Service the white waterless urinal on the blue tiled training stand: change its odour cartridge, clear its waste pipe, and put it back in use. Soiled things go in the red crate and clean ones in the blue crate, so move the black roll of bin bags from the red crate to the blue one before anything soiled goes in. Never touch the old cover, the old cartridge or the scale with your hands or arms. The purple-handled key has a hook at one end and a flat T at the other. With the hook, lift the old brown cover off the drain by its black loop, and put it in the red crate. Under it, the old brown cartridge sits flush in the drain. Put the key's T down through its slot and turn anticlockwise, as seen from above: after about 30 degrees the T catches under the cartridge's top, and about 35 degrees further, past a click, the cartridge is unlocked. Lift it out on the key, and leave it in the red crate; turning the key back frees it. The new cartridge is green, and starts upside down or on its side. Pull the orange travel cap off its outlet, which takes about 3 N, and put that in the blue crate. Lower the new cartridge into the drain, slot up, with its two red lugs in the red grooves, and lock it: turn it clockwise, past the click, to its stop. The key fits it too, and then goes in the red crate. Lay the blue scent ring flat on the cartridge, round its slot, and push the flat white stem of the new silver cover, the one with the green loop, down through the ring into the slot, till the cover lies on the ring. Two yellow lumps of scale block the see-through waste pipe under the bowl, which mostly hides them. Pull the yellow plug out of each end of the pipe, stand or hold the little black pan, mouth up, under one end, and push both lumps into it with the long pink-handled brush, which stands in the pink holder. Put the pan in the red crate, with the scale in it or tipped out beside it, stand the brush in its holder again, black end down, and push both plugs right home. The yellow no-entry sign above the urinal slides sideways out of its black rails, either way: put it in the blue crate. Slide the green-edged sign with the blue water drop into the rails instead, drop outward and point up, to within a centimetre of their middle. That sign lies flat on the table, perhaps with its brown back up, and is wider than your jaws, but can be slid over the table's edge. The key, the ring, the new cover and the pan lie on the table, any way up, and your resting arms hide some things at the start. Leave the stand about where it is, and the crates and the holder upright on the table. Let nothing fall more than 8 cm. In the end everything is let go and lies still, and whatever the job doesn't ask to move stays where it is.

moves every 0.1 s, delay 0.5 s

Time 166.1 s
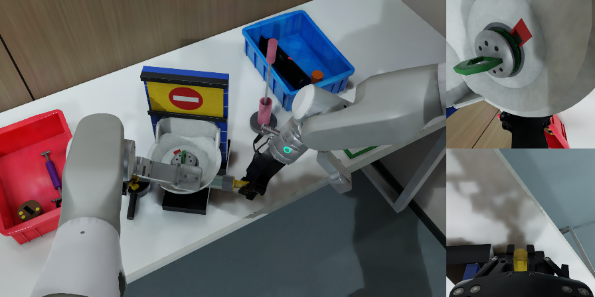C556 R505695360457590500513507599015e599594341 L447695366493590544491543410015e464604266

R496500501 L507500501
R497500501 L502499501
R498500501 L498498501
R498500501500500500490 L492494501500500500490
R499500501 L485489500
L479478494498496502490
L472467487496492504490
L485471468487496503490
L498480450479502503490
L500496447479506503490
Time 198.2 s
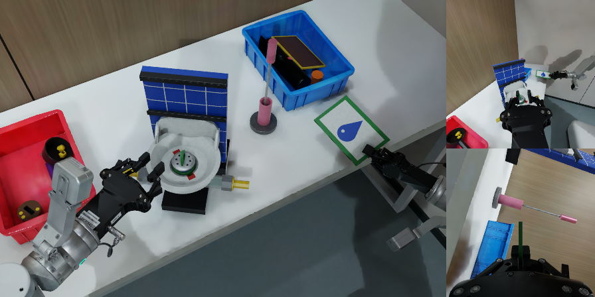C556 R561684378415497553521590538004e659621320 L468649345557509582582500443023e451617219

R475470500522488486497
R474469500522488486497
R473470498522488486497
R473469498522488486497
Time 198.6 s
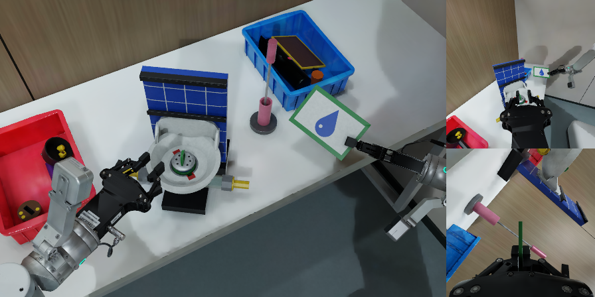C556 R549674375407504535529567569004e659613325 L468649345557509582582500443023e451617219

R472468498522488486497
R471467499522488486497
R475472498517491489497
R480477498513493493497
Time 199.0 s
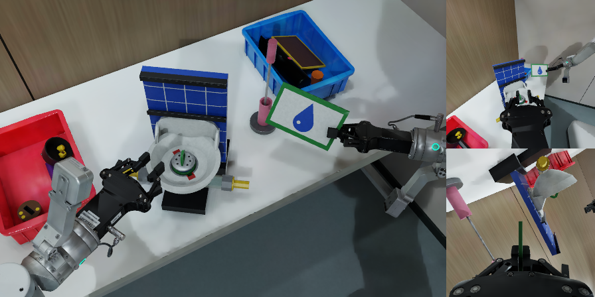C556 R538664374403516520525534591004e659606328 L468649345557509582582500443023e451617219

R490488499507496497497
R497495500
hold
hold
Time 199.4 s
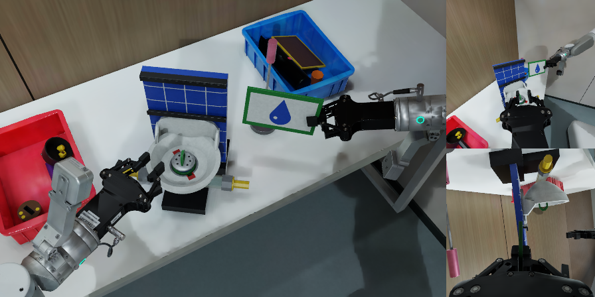C556 R529654373405529513515506599004e657600331 L468649345557509582582500443023e451617219

R499499501
R497499501
R496498501
R496498502
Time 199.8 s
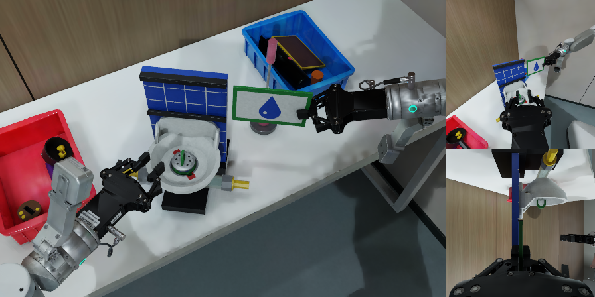C556 R526651372405531511512500599004e655598333 L468649345557509582582500443023e451617219

R496499503
R495499503
R493499503
R491498503
R492497503
R494498502
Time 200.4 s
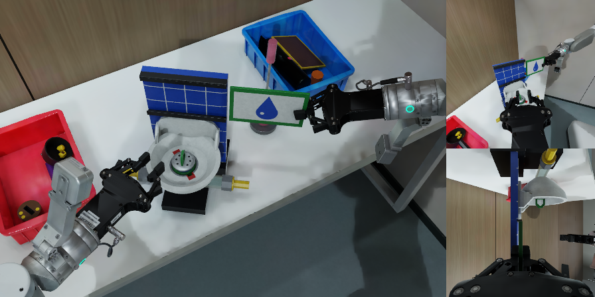C556 R525651372405531511511500599004e654599333 L468649345557509582582500443023e451617219

R496499501
R498499501
hold
hold
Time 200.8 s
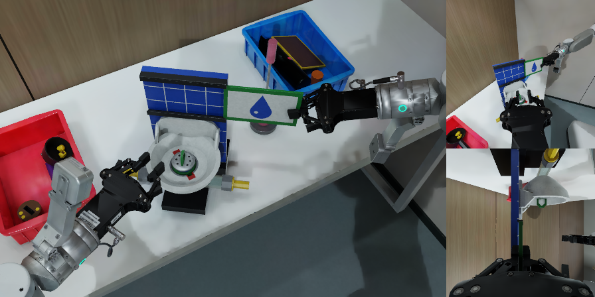C556 R522651373406531511512500599004e652599334 L468649345557509582582500443023e451617219

R493499501
R486499502
R478499503
R473498503
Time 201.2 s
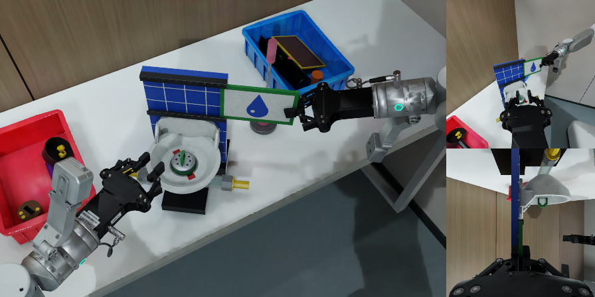C556 R521651373406531511512500599004e649600336 L468649345557509582582500443023e451617219

R472498504
R472498504
R472498504
R472498504
R477499503
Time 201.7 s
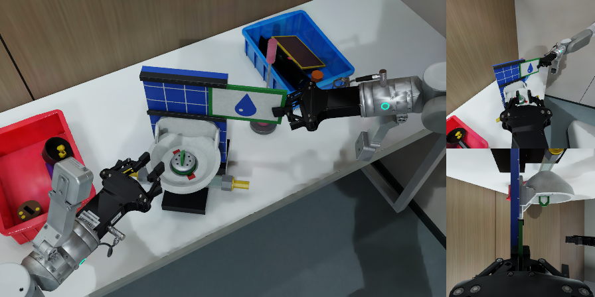C556 R513651374406531511512500599004e644601337 L468649345557509582582500443023e451617219

R483499502
R491499501499500500517
R497499500499500500517
R500499501500500500513
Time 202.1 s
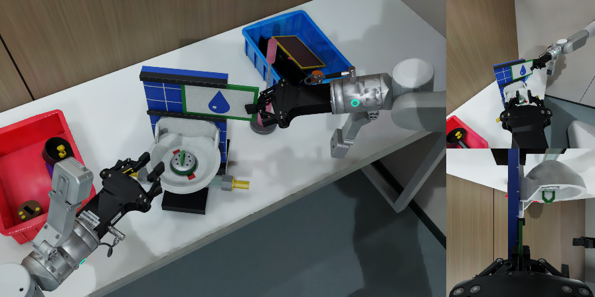C556 R502651375406531511512500599004e635602340 L468649345557509582582500443023e451617219

hold
hold
hold
hold
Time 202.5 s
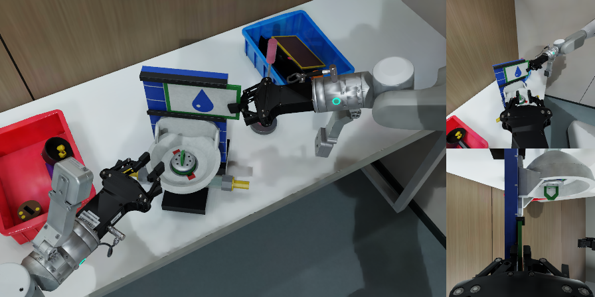C556 R497651375405531511512501599016e630603341 L468649345557509582582500443023e451617219

R508500500
R516500499
R518501491
R514503483
R500504488
R488504496
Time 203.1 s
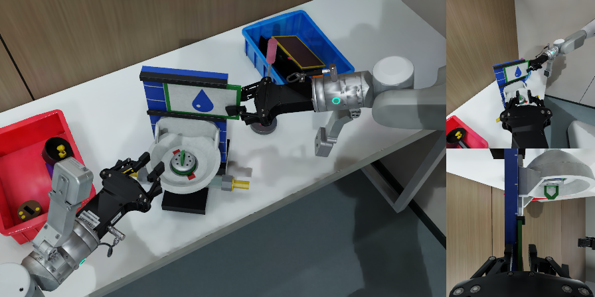C556 R499651376405531511512501599019e632602341 L468649345557509582582500443023e451617219

R482503499
R482502501
R486502501
R489501501
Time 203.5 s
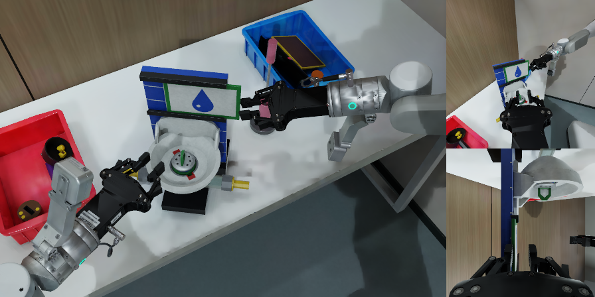C556 R502651372405531511512500599019e634602340 L468649345557509582582500443023e451617219

R495502501
hold
hold
hold
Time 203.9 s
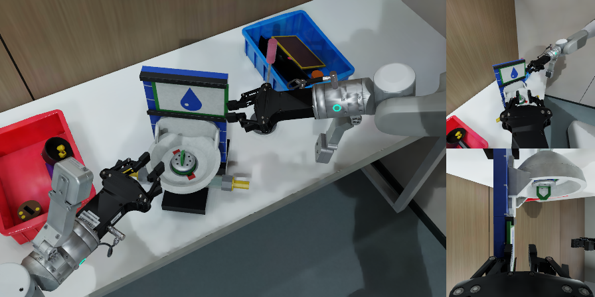C556 R496651372405531511511500599019e630603341 L468649345557509582582500443023e451617219

R511502499 L486498479500500500537
R522502497 L472496459500500500537
R541502495500500500524 L476500470499498501525
R553503492500500500524 L492502490499499501507
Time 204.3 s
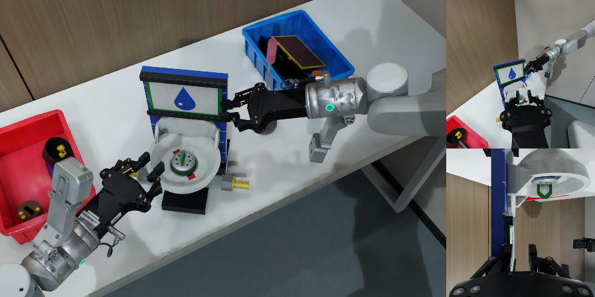C556 R494651372405531511511500599019e629603341 L468649345557509582582500443023e451616217

R548504494500500500533 L502501498
R536503494499500500521
R518502495499500500512
R506502497
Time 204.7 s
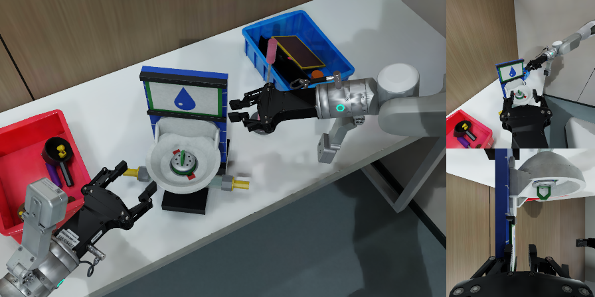C556 R506651371405530511512500599033e638602339 L460647335556509582583500444059e450614213

R500502496
R501502498
R501502498
hold
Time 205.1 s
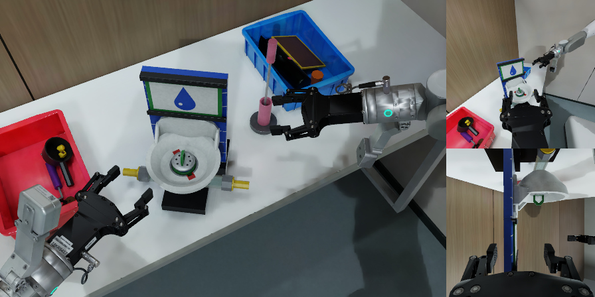C556 R518651370405530512512501599059e649600336 L461647335556509582582500443059e450613211

hold
hold
hold
hold
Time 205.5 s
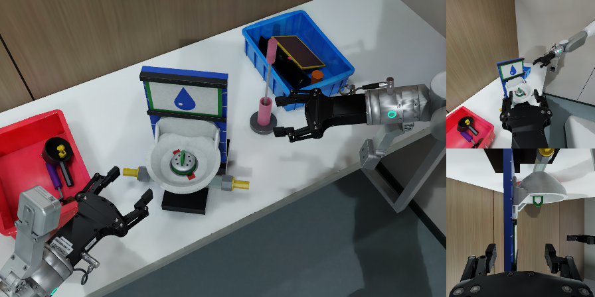C556 R518651370405530511512501599059e649600335 L461648335556509582582500443059e450613211

hold
hold
hold
hold
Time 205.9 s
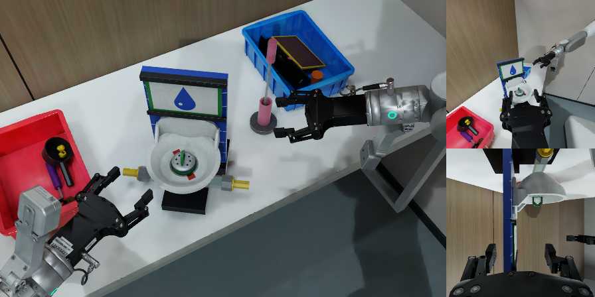C556 R518652370405530511512501599059e649600335 L461648334556509582582500443059e450613211

hold
hold
hold
hold
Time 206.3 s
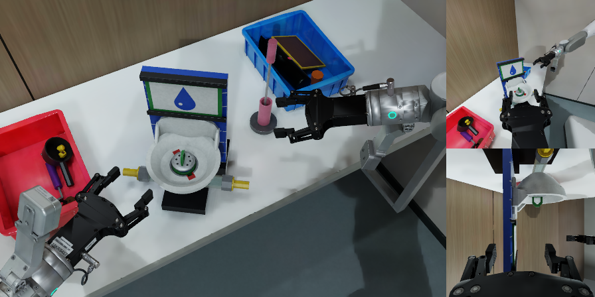C556 R518652370405530511512501599059e649600335 L461648334556509582582500443059e450613211

hold
hold
hold
hold
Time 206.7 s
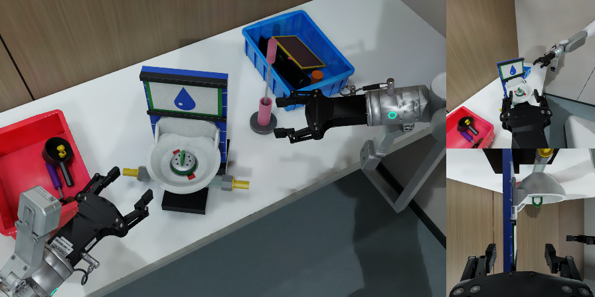C556 R518652370405530511512501599059e649600335 L461648334556509582582500443059e450613211

done
